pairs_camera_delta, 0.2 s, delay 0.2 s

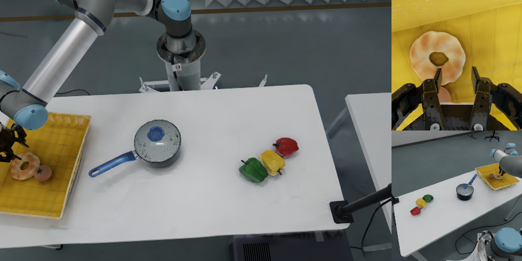R -637 76 1027, 2 45 89, 30 -86 42, 48. Camera 1022, -2 -45 -89

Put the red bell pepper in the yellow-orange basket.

position x=-1 y=-17 z=-36 rotation rx=+0.0 ry=+0.1 rz=+0.0 grip=+40
